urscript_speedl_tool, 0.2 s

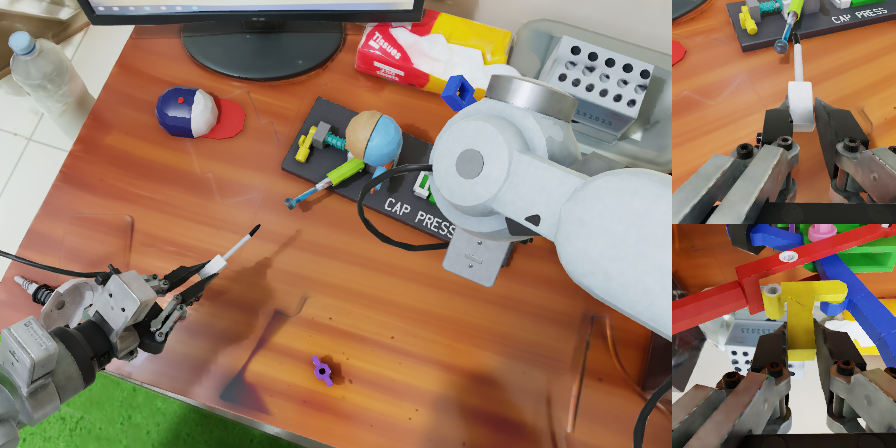R 204 641 279, 32 86 40, -90 14 42, 15. L -154 737 178, 62 50 60, 70 0 -72, 15. Camera 842, 0 95 31, 100 0 0

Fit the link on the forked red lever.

speedl(in_tool([-0.010, 0.003, 0.010, 0.00, 0.00, 0.00]), a=5) # right
rq_move(255) # right
speedl(in_tool([0.000, 0.000, 0.000, 0.00, 0.00, 0.00]), a=5) # left
rq_move(255) # left
